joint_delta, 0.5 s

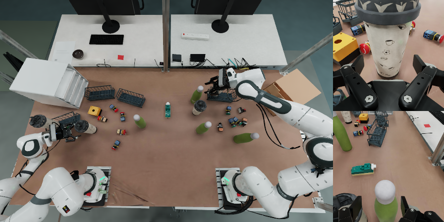R joints 122 -49 -103 -110 -3 140 -75, 646 -303 270, 10 72 -68, 99 -14 -1, 69. L joints -48 -78 113 -136 20 119 107, 360 663 104, 31 -88 -37, -94 -34 0, 87. Camera 181 -8 1168, 30 -1 -95, 0 -100 1

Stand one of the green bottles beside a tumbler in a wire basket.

R580474451511496565502499 L471497509434514590472501
